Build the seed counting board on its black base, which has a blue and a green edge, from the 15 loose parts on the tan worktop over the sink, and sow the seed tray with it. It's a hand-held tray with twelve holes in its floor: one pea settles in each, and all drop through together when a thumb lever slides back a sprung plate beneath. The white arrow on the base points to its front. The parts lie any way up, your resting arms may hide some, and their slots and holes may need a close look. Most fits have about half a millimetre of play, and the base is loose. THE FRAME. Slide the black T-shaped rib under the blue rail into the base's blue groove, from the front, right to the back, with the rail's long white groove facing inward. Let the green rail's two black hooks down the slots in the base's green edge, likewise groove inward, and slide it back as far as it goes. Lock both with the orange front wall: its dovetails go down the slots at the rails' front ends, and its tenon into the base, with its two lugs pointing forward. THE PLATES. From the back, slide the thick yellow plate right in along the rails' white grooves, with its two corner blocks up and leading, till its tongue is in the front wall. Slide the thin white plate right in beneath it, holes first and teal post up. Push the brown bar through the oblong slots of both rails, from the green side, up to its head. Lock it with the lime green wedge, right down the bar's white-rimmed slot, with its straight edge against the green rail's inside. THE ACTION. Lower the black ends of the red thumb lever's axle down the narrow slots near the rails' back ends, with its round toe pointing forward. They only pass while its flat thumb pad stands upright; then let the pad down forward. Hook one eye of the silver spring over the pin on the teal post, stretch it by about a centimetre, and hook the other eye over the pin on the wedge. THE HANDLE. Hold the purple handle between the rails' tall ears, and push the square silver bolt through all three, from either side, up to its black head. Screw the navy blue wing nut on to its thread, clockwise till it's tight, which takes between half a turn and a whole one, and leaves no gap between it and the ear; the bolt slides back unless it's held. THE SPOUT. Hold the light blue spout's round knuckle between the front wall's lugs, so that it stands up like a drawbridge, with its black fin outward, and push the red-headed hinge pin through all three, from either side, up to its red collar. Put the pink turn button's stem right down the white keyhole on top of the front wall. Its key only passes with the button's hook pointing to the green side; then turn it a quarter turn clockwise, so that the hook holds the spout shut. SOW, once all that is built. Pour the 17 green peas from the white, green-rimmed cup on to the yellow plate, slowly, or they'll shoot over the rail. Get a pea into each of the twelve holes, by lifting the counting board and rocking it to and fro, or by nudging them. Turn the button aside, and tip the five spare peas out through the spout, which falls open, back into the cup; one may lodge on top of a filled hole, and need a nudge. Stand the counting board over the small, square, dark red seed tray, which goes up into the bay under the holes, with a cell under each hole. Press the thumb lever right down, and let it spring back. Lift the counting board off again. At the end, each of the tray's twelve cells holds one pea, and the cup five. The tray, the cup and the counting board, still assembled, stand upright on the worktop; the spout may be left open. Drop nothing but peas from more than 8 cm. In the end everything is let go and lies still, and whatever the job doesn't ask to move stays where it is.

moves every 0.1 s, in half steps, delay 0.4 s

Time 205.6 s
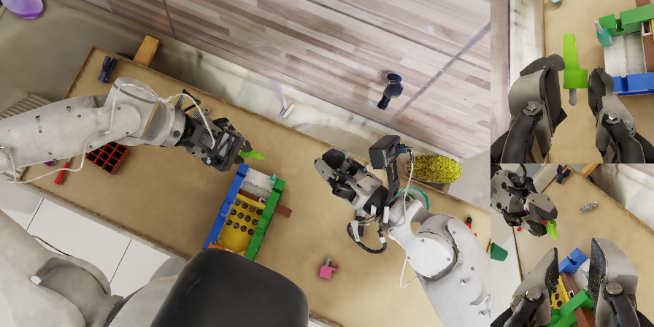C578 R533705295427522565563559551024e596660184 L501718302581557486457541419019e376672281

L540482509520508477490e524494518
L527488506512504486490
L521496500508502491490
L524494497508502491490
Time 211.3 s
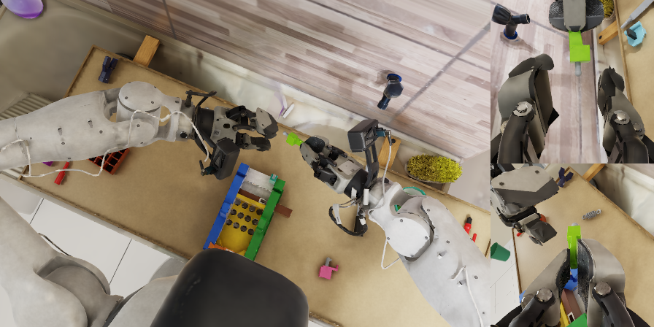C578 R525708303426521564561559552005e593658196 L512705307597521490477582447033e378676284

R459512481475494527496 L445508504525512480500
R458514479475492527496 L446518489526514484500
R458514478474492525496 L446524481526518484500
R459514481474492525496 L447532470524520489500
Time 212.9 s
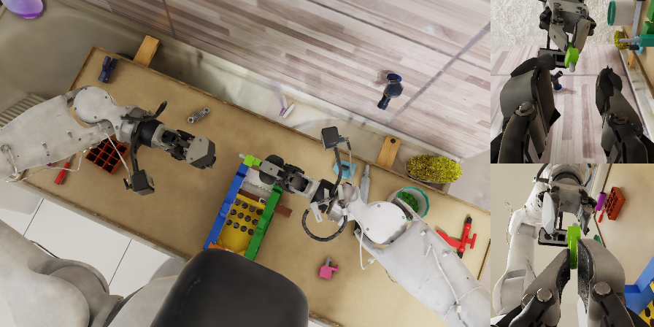C578 R504713294412506547514598514005e594667208 L484715296591500459500600500031e368686276

R488504493492498509496
R490502495494500506496
R489502493494498506496
R488502493494498508496
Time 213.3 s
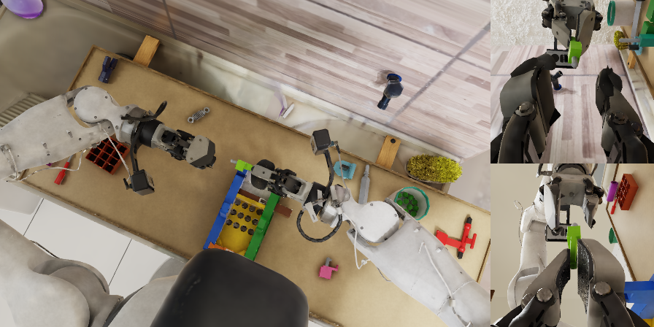C578 R500714292410503544507600507005e595670210 L484715296591500459500600500031e368686276

R488504493494498508496
R490502495495498506496
R492500494
R494498495
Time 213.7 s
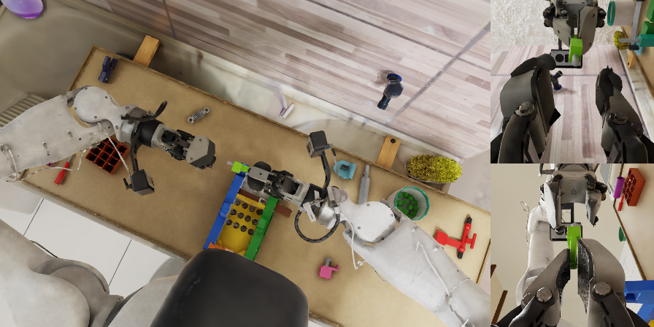C578 R499714291410501543502600502005e595672211 L484715296591500459500600500031e368686276

R497498497
hold
hold
hold
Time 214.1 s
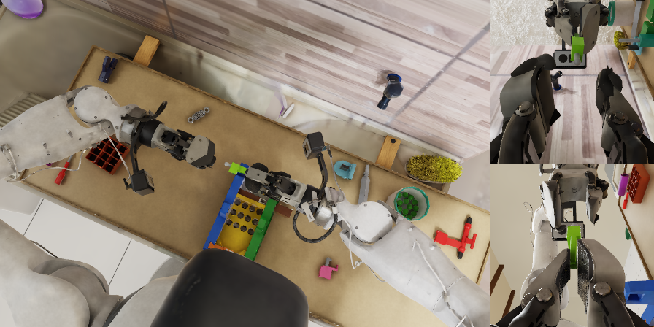C578 R498715291410499543499600500005e595673212 L484715296591500459500600500031e368686276

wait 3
L517498493501496502500
L529498487501494502500
L530498480
L524498484500496500500
L514498491
L510500493
L513500496
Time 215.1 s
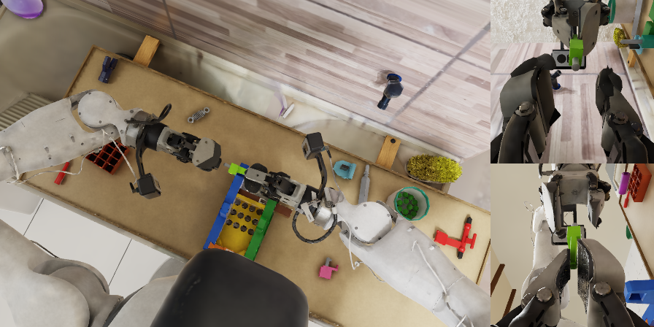C578 R497715290409499543499600500005e595673212 L487715295592500462499600500031e369686276

L514500491
L510500493
L509500495
L507500496
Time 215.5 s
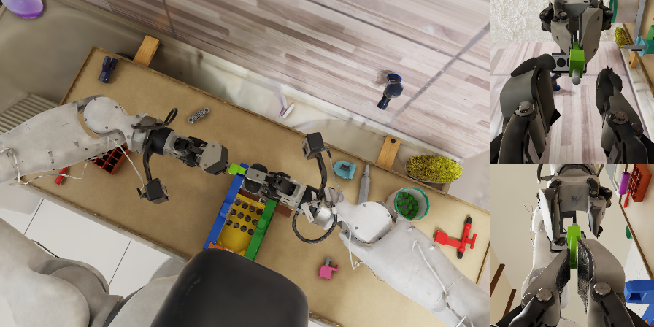C578 R497715290409499542499600500005e595673212 L490715293593500464500600500031e369686277

L509500495
L511498495
L507498496
hold
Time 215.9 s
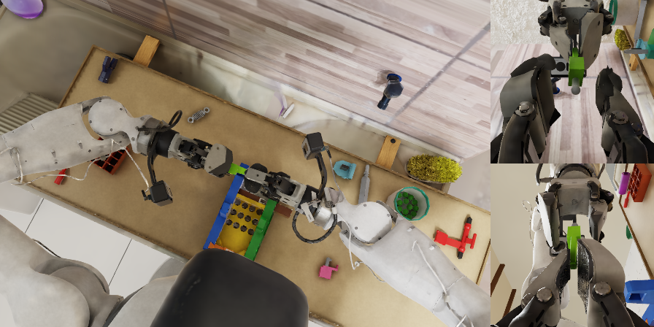C578 R497715290409499542499600500005e595673212 L492715292593500463499600500031e370685278

L500500500500500500468
L500500500500500500468
L500500500500500500481
L500500500500500500489
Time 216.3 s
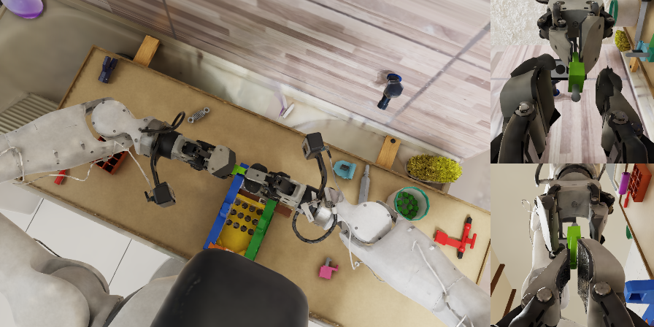C578 R497715290409499542499600500005e595673212 L494715291593500463499600500031e371685279

L500500500500500500489
L500500500500500500489
hold
hold
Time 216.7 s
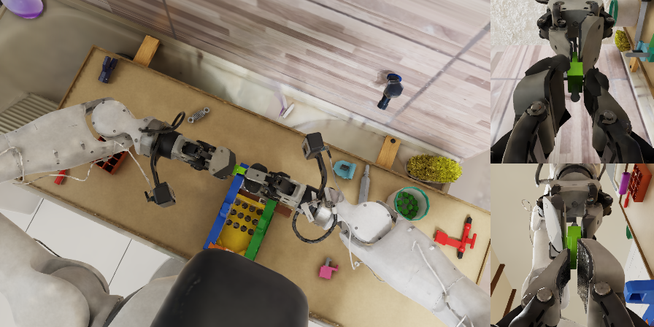C578 R497715290409499542499600500004e595673212 L494715291593500463499600500012e371685279

hold
hold
R500502500500500500518
R500502500500500500518
R500500500500500500514
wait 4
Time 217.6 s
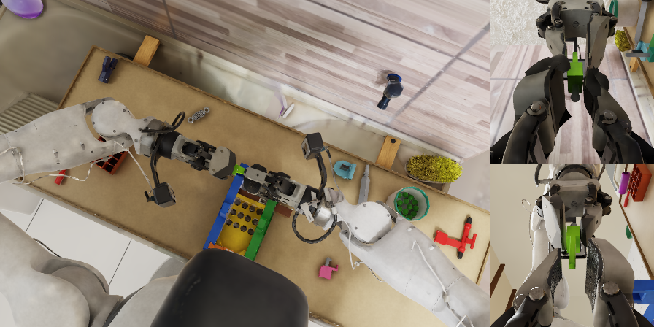C578 R497715290409499542499600500020e595673212 L494715291593500463499600500011e371685279

R527500487 L505500496512510505490
R555500475 L508502491526520509490
R544502486 L508498498519512507490
R536506489512502490540 L506498498517512507490
R542512481524500482540 L506504494524518509490
R546512488530502480540 L511500495530522510490
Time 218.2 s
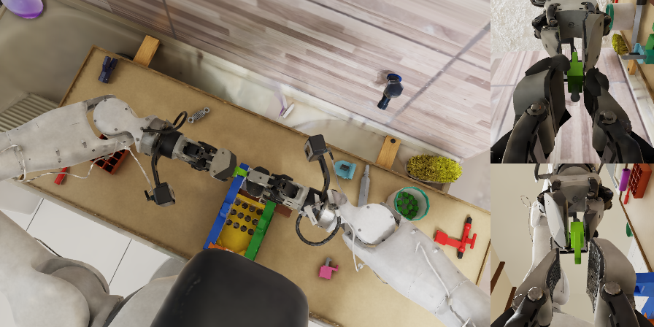C578 R500715288409499542499600500021e596673209 L494716290591505459497600506012e372684280

R537512491530502480540 L511500495531522511490
R529512493530500480540 L511500495531522511490
R527512494530500480539e513518473 L511500495529522512490
R528514496530502480523e516526470 L511502495529522512490
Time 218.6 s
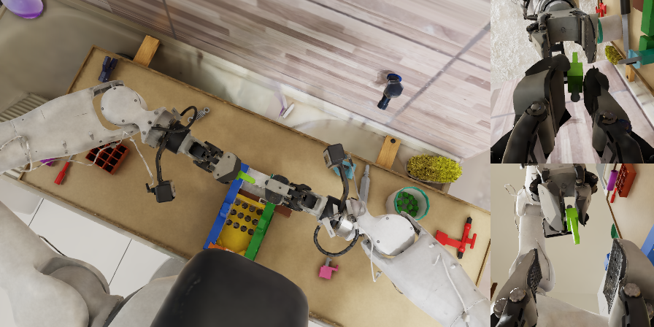C578 R509717285409502542507599512060e599673202 L496716289585518450492597522012e377681283

R527510498531502484510 L511502495530522510490
R522510495532500482500 L510502493528522510490
R522514495530500480500 L510500493528522510490
R524512495530500482500e513528473 L511502495531522511490
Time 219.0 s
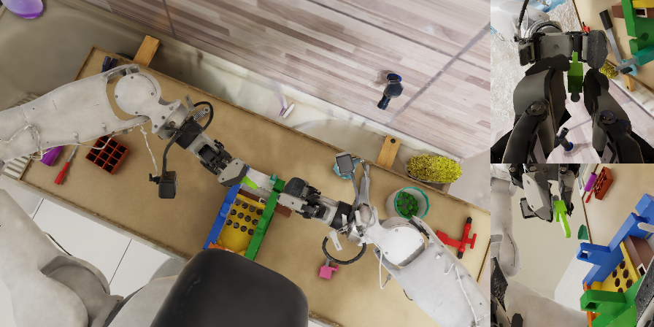C578 R514720283409507542522591534114e601674197 L497718287573537443490589544012e383675287

R522512495530498482500e512534471 L511502495531522511490
R522512495530498482500 L510502493529522512490
R522512497530498482500 L510502493529522512490
R515506500518500490500 L511504495530522510490
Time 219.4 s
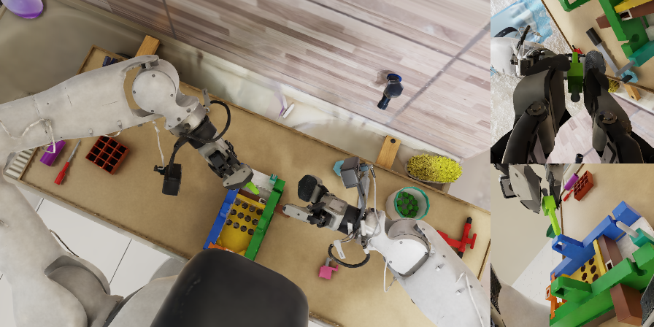C578 R519723281410510543534577554119e603678192 L499719285560554441492577563012e391669290

R505500503 L511504495530524510490
L510504493529524512490
L511502495529522512490
L511504495529522512490e546456486
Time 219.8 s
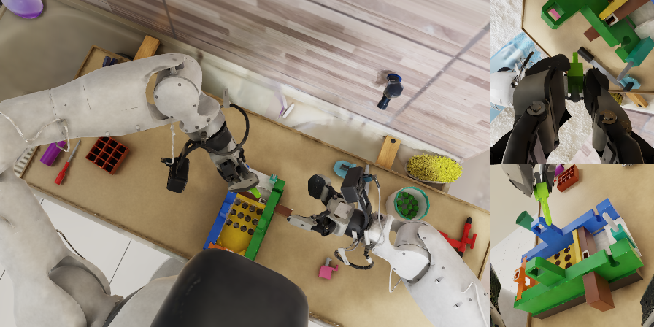C578 R523726280411512543542559569119e605682187 L501721284545571446497561579012e399663291

L510506493529522512490e547454481
Re503514495 L509508495531522511490
Re504514493 L509508495531522511490
L510508491529524512490
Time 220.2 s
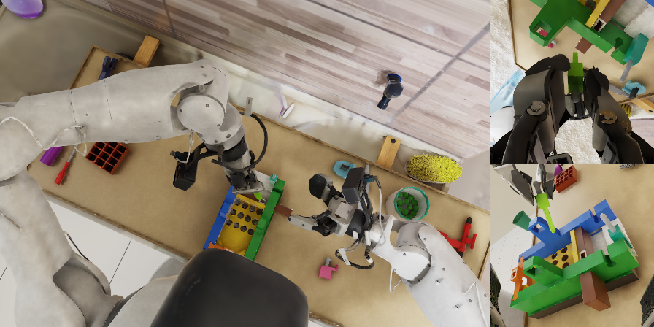C578 R523726280411512544542558570119e605683187 L503722283530585456507544590012e408656291

L510510491529524512490
L508512493529522512490
L508514493529522512490e548464466
L506516494521518508490e539470469
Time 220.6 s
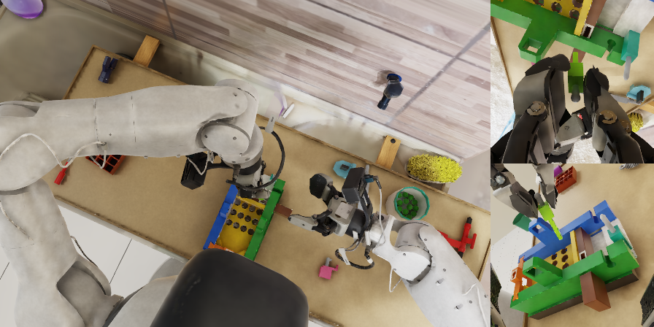C578 R523726280411512544542558570119e605684186 L505724282517594472519525595011e418649287

L503514497514510506490
L500514500509506503490
L502510499507506502490
Re503512495 L502510499507504502490
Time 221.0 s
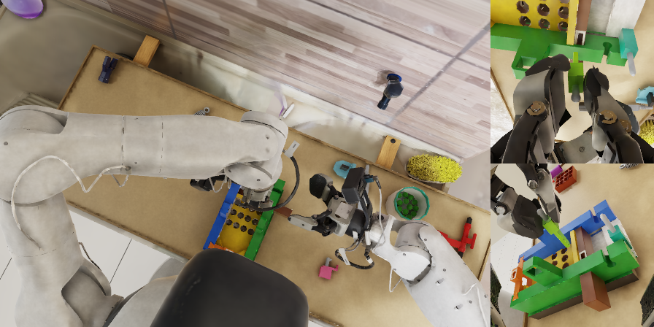C578 R523726280411512544542558570119e605684186 L507727280506599489533508594012e427643283

Re503514495 L502510499507504502490
L502510499507504504490
L502506499505504503490
hold
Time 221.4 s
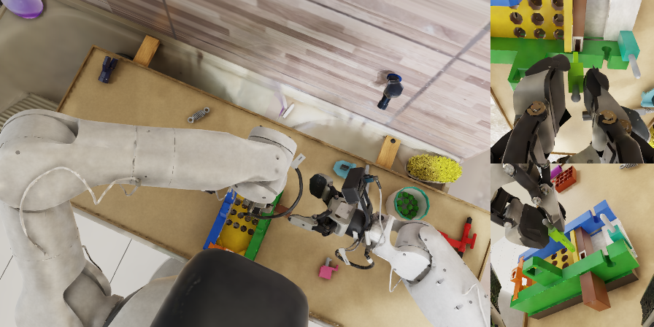C578 R523726280411512544543558570119e605685186 L507730280503600496538503593011e431641281

hold
hold
hold
hold
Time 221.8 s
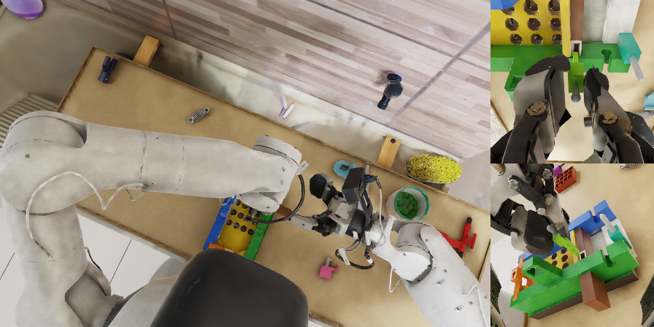C578 R523726280411512544543558570119e606686186 L508732280501600499540500592011e433641280

hold
L500502500499504498490
L500502500498510494490
L500506500499506496490
